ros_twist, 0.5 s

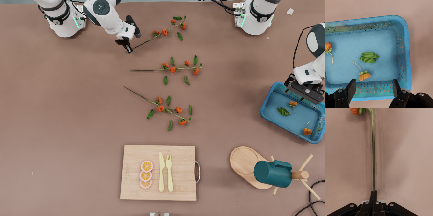R 149 -163 17, -10 17 -98, 88 48 0, 1. L 470 598 138, 2 3 -100, -60 -80 -4, 67. Camera 862 41 1059, -34 -2 -94, 0 100 -2

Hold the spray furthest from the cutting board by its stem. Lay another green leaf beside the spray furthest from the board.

right_twist: {linear: {x: 0.000, y: 0.000, z: 0.000}, angular: {x: 0.00, y: 0.00, z: 0.00}}
right_gripper: {position: 0.000}
left_twist: {linear: {x: 0.010, y: 0.030, z: 0.001}, angular: {x: 0.00, y: 0.00, z: -0.01}}
left_gripper: {position: 0.067}
